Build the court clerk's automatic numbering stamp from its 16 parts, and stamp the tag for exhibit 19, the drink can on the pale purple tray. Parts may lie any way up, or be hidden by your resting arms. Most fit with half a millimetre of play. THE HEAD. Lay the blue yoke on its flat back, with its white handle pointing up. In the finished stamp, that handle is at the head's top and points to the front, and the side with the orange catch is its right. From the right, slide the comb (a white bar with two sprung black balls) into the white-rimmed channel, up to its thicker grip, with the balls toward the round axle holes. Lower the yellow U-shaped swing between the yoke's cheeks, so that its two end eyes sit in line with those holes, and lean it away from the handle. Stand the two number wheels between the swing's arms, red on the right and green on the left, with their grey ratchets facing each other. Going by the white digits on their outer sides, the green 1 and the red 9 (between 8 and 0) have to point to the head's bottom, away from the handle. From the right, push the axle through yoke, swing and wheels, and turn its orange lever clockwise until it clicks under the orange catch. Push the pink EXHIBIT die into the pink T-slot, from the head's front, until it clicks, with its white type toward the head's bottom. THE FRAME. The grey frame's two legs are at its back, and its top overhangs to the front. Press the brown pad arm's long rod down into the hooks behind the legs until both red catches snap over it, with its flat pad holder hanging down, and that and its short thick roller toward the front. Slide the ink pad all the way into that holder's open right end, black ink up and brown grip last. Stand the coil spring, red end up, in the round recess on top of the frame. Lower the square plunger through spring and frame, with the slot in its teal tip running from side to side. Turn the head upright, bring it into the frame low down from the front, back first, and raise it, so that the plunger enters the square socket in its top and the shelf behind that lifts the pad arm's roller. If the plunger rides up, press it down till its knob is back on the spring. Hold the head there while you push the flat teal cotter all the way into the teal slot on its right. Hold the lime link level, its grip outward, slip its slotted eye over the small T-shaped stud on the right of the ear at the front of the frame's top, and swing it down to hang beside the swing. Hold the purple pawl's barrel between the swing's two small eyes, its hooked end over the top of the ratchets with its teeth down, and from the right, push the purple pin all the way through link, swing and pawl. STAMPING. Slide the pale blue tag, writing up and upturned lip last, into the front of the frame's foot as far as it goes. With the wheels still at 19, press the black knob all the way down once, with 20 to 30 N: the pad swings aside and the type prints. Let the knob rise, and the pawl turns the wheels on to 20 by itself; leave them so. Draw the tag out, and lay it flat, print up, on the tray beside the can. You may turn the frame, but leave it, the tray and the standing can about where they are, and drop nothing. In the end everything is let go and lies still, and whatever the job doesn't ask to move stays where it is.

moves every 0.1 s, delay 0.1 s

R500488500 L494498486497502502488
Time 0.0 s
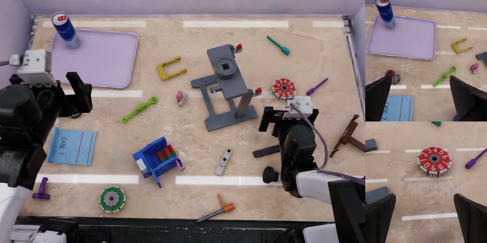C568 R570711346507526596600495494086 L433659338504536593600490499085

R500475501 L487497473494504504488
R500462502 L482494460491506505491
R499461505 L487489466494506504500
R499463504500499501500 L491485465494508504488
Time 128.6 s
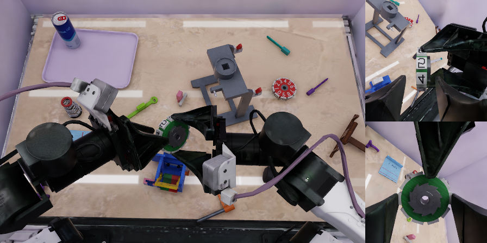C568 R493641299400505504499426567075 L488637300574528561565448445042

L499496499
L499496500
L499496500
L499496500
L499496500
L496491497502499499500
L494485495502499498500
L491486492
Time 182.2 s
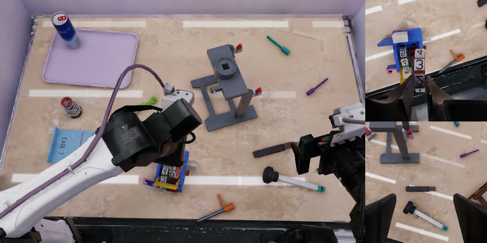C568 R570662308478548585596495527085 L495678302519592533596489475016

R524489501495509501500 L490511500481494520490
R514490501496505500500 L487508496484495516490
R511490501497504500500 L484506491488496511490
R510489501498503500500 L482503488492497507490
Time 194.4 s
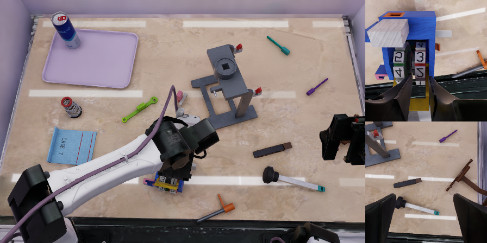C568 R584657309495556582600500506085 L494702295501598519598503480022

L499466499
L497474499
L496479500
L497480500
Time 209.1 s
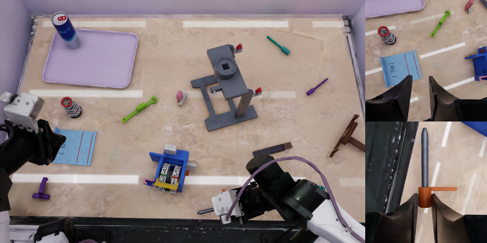C568 R528714277434575498478483596019 L429670311534557575593492464026

R498504522521523506490 L543515505509533495500
R499503523521524506490 L542514504510533494500
R499500524522525507490 L541514503510533494500
R499497526523526508490 L541513502511533493505
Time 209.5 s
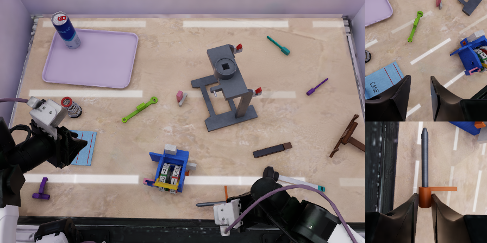C568 R528715278432570522493463593019 L440678312557551565579488440027

R500494527523526508490 L542512501511533493505
R492489527518522507490 L542511499512532492505
R484485527512518505490 L541510499512532492500
R485487523508513504490 L540511498512532492500
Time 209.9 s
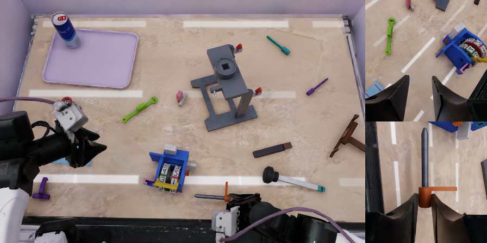C568 R527715281434563542505449586019 L451685312575545548559486420033

R487486518506510505490 L540511498512532491500
R487481514506507509490 L540507499512532491500
R488480511505505510490 L540502501513531490500
R489482510504504509490 L539503497510531490506
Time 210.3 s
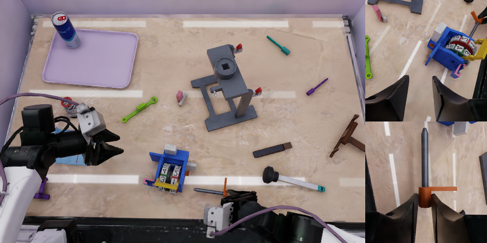C568 R526716284439565546507447585019 L461691312588539526534486407033

R490484509504504508490 L537504494508530489506
R491486508503503507490 L537502496509530488506
R493490506503502506490 L536501497509529487500
R496494503501501503490 L527495497509522489500
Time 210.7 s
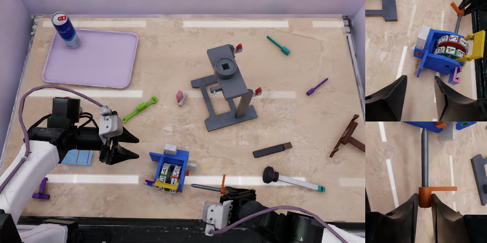C568 R524712285437560549513445583019 L472698311594533502507486401040

R499498502 L524493499509519489500
L520492500509517490500
R501502500 L521493502508516490500
R501502499 L518494500506514491500
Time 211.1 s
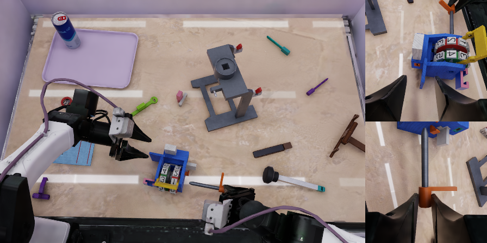C568 R523711286436558550514445582019 L477701313595530488490493401040

R501502499 L515492496504509493500
R501502499 L514489497504506493500
R501502499 L514489498503504494500
R501502499 L514491499502503494500
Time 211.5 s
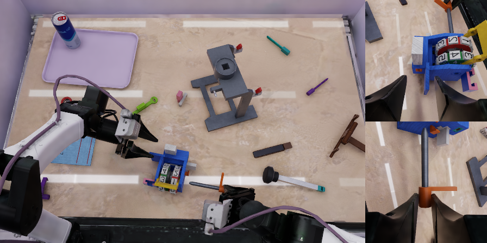C568 R523711286436558550514445582019 L480703313594529483483498401040

R501502499 L513493498501502495500
R501502499 L513495496499502496500
L510495494498502497500
L507494494498501497500
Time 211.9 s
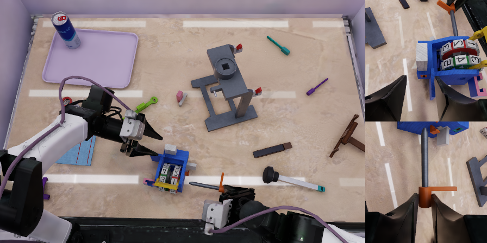C568 R523711286436558550514445582019 L483703314594529483482501402040

L504494494498501497500
L502494494498501497500
L502493494498501497500
L502493493498501497500
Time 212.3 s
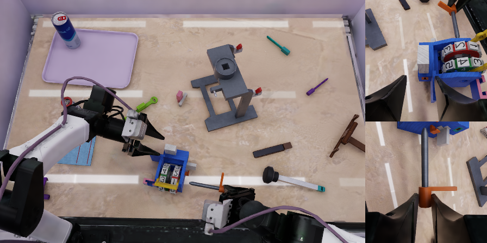C568 R523711286436559550514445582019 L484703314594528483482501402040

L502493493498501497500
L502493494498502497500
L502493496499502497500
L502495497
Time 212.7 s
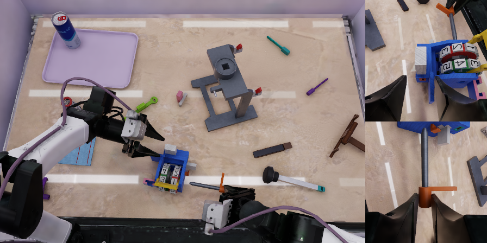C568 R524712286436559550514445582019 L484703313595527482482499402040

L501496499
L501497501
L500498502
L500498503
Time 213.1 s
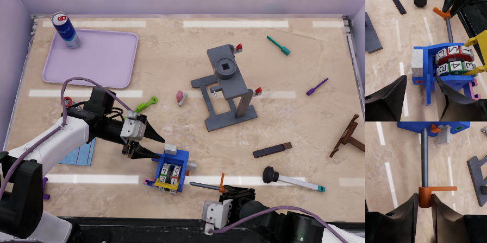C568 R524712286436559550514445582019 L484702312595525481481498402040

L501498504
L501498504
L501499504
L500500502
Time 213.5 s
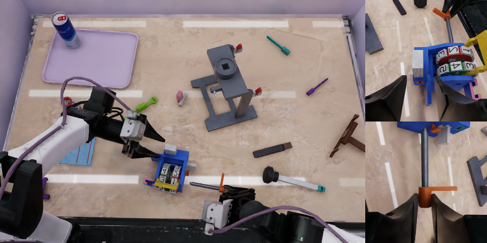C568 R524712286436559550514445582019 L484701312595525481481499402040

hold
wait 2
L504503501500499501500
L508504501
L512506501501498502500
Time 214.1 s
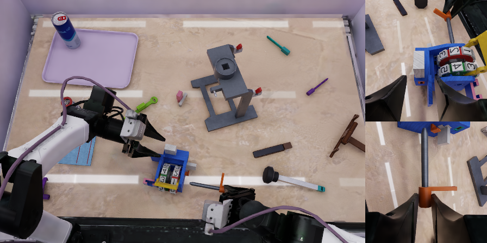C568 R524712286436559550514445582019 L485701313595525481480501402040

L512508499500498502500
L510512497498497503500
L508513499498496504500
L506514500498496504500
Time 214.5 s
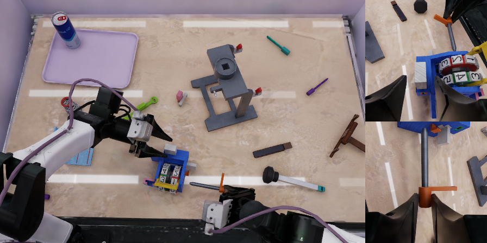C568 R524712286436559550514445582019 L490701312595524480479501402040

L503513501498496504500
L502511500499496504500
L503511498498497504500
L504511495498497503500
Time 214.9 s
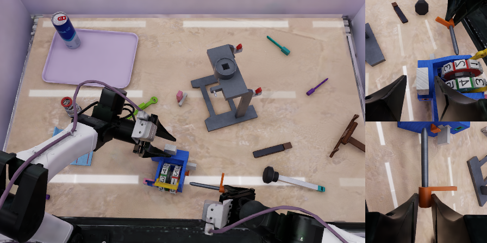C568 R524712286436559550514445582019 L492702312595524480479502402040

L502510497499497503500
L499511498499497503500
L498509501499496504500
L497509500499496504500
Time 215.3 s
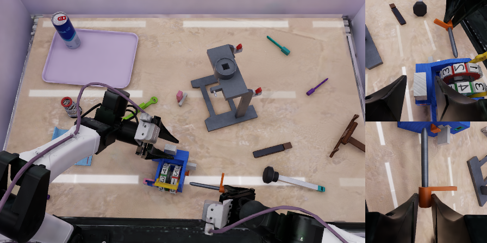C568 R524712286436559550514445582019 L493702311595523479478502402040

L497509500499496504500
L497509500499497504500
L497508499499497503500
L498505500499498502500
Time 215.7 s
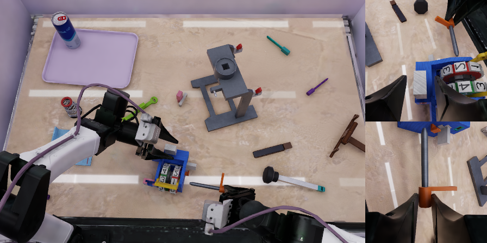C568 R524712286436559550514445582019 L493703312595525481480501402040

L499503499
hold
hold
hold
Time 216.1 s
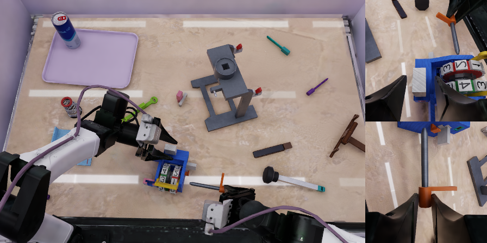C568 R524712286436559550514445582019 L493704311595526482482500402040

L500499499500500500460
L500500499500500500460
L500500499500500500474
L500500500500501500486
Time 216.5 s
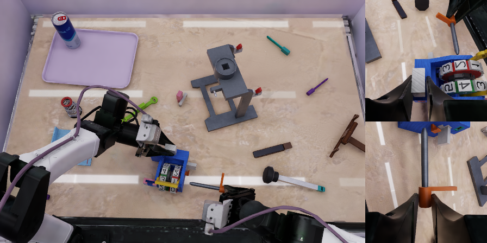C568 R524712286436559550514445582019 L493704311595526482482500402016

L500500500500500500485
L500500500500500500485
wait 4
R497499501501501501490
R494497502
R492495503502502503490
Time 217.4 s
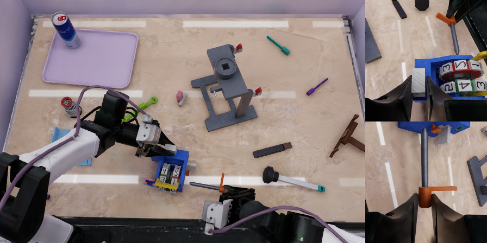C568 R524712286436559550514445582019 L493704311595526482482500402016

R490493504502502504490
R489493503502501504490
R489495502501500502490
R490494502
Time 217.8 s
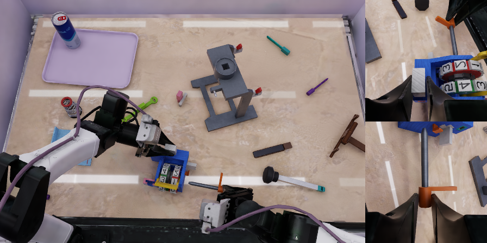C568 R523714286438560550514446583019 L493704311595526482482500402016

R491492502502500503490
R491488502502500504490
R491487502503500505490
R492488502502500504490
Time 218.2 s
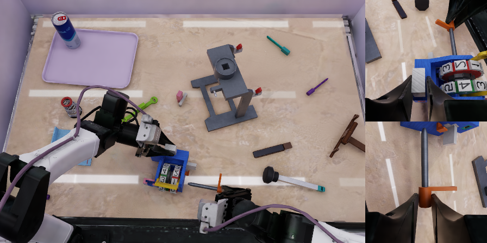C568 R522715286439562549513446583019 L493704311595526482482500402016

R492488502502500504490
R494489502502500504490
R495492502502500503490
R498496501
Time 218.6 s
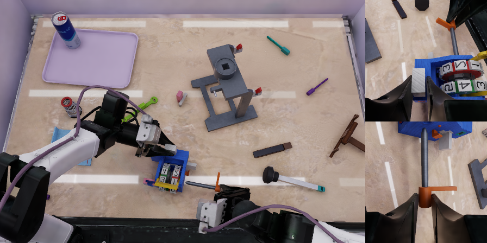C568 R521712286437559550514445582019 L493704311595526482482500402016

R499498500
hold
hold
hold
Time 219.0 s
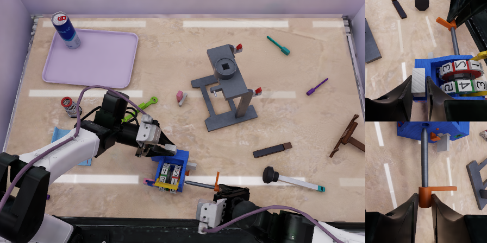C568 R520712286436558551514444582019 L493704311595526482482500402016

hold
R498498501
R496497502501501501490
R495497502
R494499502
R494501502
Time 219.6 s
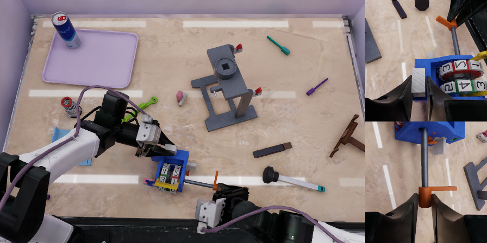C568 R519711287436557552515443581019 L493704311595526482482500402016

R494502501
R494502500500499500490
R496501500
R497501500
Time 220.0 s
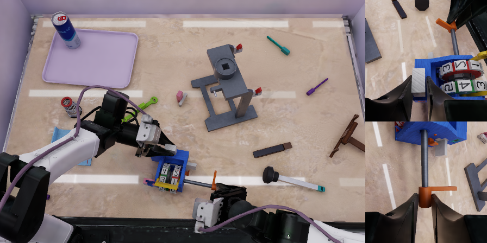C568 R518711287437557552515443581019 L493704311595526482482500402016

R498501500
R498501500
R498501500
R498501500
hold
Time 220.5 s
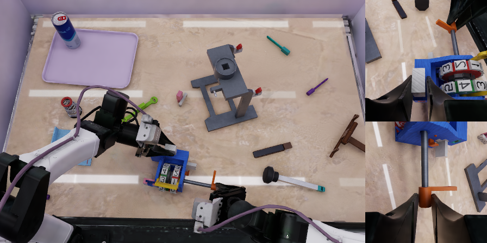C568 R518711287437557552515443581019 L493704311595526482482500402016

hold
hold
hold
R496499501500500500490
R493498501500501501490
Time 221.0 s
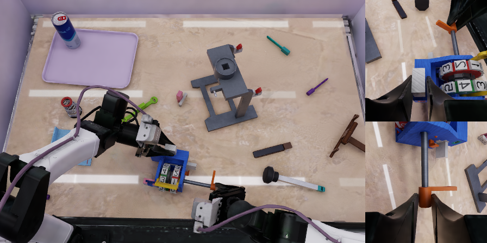C568 R518712287436557552515443581019 L493704311595526482482500402016

R490496502
R490495503500501502490
R493495502
R493497501
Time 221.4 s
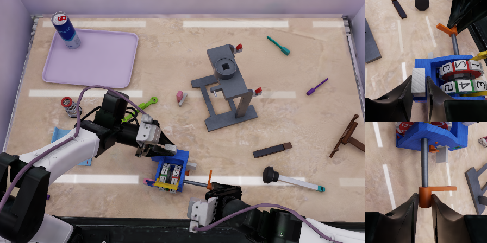C568 R515712288436558551514443581019 L493704311595526482482500402016

R492499501500501501490
R491500501
R494500501
R497499500
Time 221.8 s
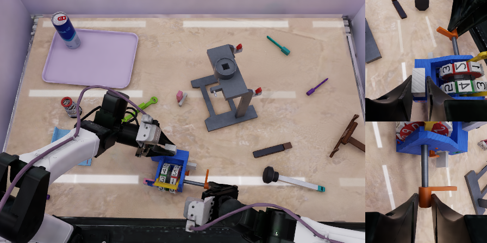C568 R513712288436557551514443581019 L493704311595526482482500402016

hold
hold
R494498501
R489496502499502502490
R487495502
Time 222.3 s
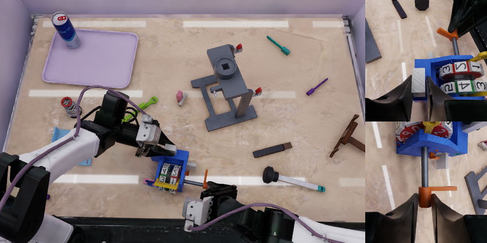C568 R512712288436558551514443581019 L493704311595526482482500402016

R487496502
R489496502
R488496502
R491496502
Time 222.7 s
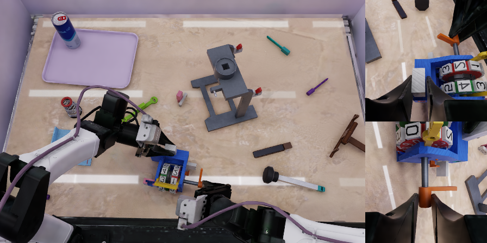C568 R509712289437558552515444581019 L493704311595526482482500402016

R491497502500501501490
R491499501
R490499501499500500490
R493499501
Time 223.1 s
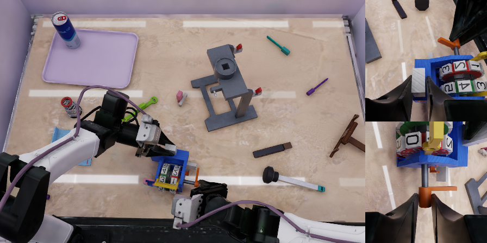C568 R506712289437558552514443581019 L493704311595526482482500402016

R497499500
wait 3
R494498501
R489497502500501502490
R486497503
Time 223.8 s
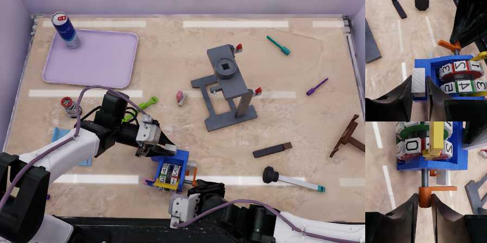C568 R505712289437559551514444581019 L493704311595526482482500402016

R486497503
R487497502
R488498502
R490498502
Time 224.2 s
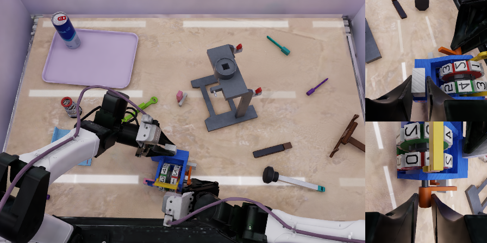C568 R501712290437559551515444582019 L493704311595526482482500402016

R490499501501500501490
R490499501
R492499501
R495499500
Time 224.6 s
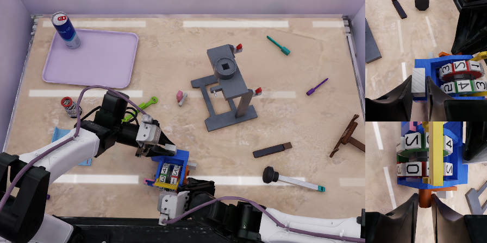C568 R499712291437558552515444581019 L493704311595526482482500402016

R497499501
R496499501
R496499500
R496499500
R496499500
R496499501
R496499501
R496499501
R497499501
R497499501
R497499501
R498498501499499500490
R499498501
R501500499491499501490
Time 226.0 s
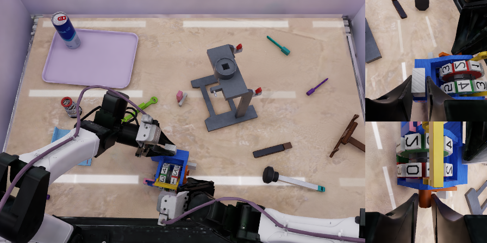C568 R499712291438558552515444581019 L493704311595526482482500402016

R502502497484499501490
R501501496480498502490
R501501495478498503490
R502504495478498502490
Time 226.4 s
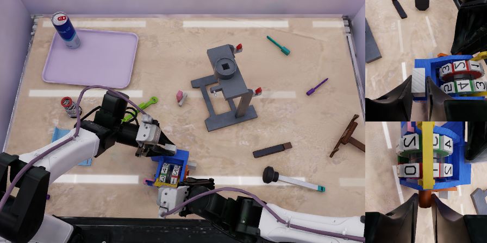C568 R499712291437564544516455588019 L493704311595526482482500402016

R503507494478498502490
R503506494478498502490
R503506493477498502490
R503505493477498502490
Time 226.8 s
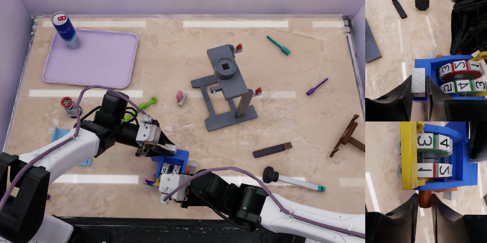C568 R499712291435569532517473595019 L493704311595526482482500402016

R503505493477498502490
R503504492478498502490
R503503492478498503490
R503503492478498503490
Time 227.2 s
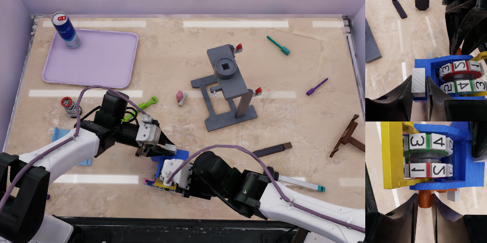C568 R499712291433571519518492598019 L493704311595526482482500402016

R503502492478498503490
R503502491478498503490
R503501491477498503490
R503500491477499503490
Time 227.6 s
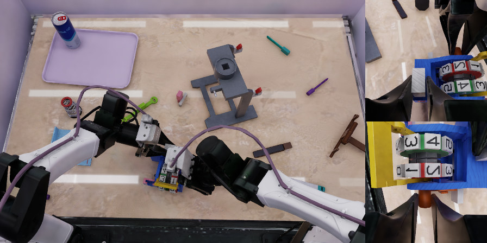C568 R499712292430571506518510598019 L493704311595526482482500402016

R502499491477499503490
R502499491477499504490
R502498491477499504490
R501498494479499504490
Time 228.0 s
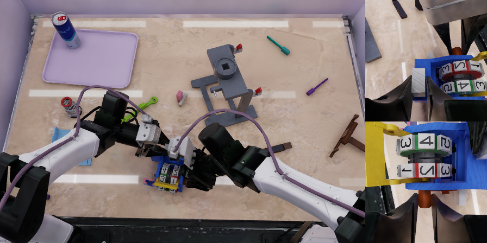C568 R499712292428569493518528594019 L493704311595526482482500402016

R501497496480499504490
R501498496485500504490
R498498497491500504490
R496498499497500503490
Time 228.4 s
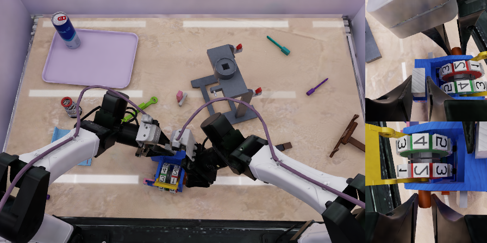C568 R499712292426566485517540590019 L493704311595526482482500402016

R496498499498500503490
R497498499498500503490
R497498500498500503490
R497498500498500503490
R497498500498500503490
R497498500498500503490
R497498499498500503490
R496497499498499503490
R497498499498500503490
R497497499498499503490
R497498499498499503490
R497498499498499503490
R497498499
R497498499
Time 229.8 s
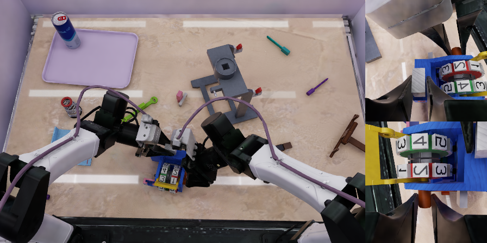C568 R499712292426565484517541590019 L493704311595526482482500402016

R497498499
R498499500500500501490
R500499500500500500490
R500499500500500500514 L500500500500501500526
R500499501500500500514 L500500500500501500526
R500499501500500500513 L500500500500500500524
R504501497 L499499503
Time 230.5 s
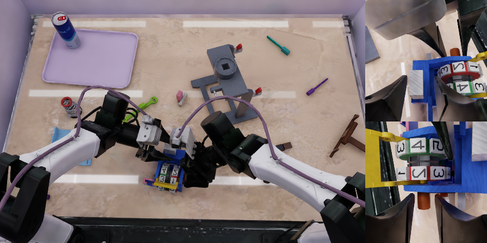C568 R498711293425564486517540590031 L493704310595527481481499402040

R505502496 L499499504
R505502496 L499499504
R504502496 L499499504
R509497495498498499500 L499494505501500499500
R513491494498497500500 L500490506502500498500
R517487495498497500500 L496488506502501497500
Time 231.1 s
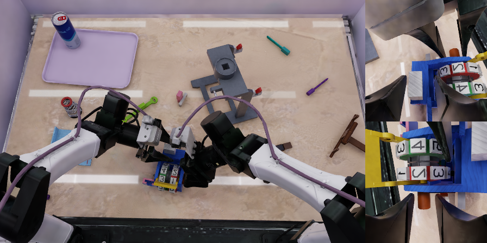C568 R499711293425564485517541590031 L493704310595527481481499402040

R519483496499497501500 L491486505502501496500
R520482498500498500500 L486486504501501496500
R520484499500499499500 L485486501501502496500
R518489499 L488487499500502497500
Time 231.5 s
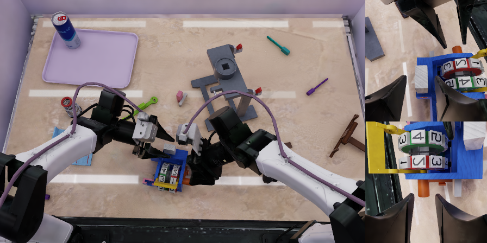C568 R503707295425564485517541590031 L490703313595526483482501402040

R514493496 L490490498500502498500
R510496494 L491493496
R507496493 L491495497
R505495494 L491496498499501499500
